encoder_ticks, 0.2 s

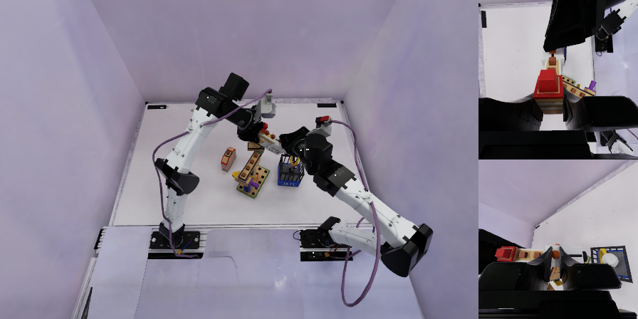R joints 37 56 53 -11 24 50, 303 -129 302, 95 22 -23, 1 -74 -68, 16. L joints -37 120 148 -84 39 43, 298 -30 313, -4 -76 -65, -100 4 1, 31. Camera -178 27 953, 51 1 -86, 0 -100 -2
2474,2684,2653,1920,2320,2620,16,1626,3415,3732,1087,2493,2534,31

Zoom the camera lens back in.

2504,2699,2704,1909,2336,2660,13,1616,3442,3723,1053,2463,2535,0
